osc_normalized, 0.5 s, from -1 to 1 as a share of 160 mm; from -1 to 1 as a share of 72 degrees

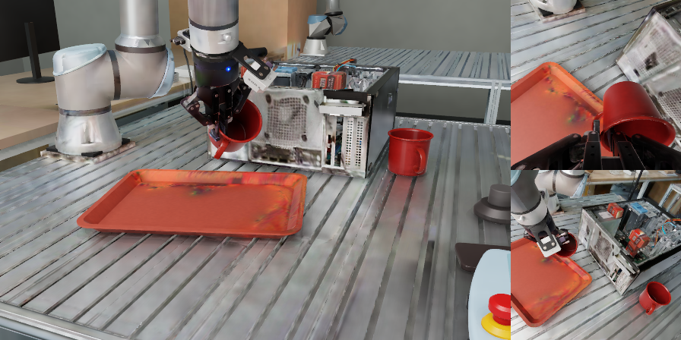R 406 -118 122, -17 36 -92, 55 80 22, 14. Camera 796 -886 352, -36 87 -34, 92 38 0

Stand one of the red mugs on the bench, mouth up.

[-0.193, 0.172, 0.016, -0.065, -0.303, 0.294, 0.99]
